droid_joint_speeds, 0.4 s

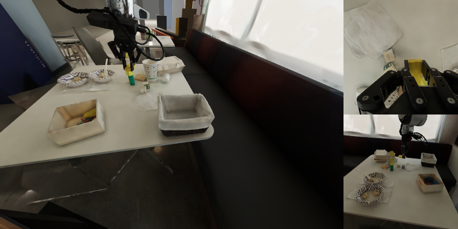R joints -18 31 1 -103 7 131 -33, 616 -172 138, -3 12 -99, -17 98 13, 29. Camera 190 -488 329, 70 18 -69, 27 -96 3

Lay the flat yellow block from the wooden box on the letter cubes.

[-0.06, 0.36, -0.01, 0.35, 0.00, 0.00, -0.07, 1.00]
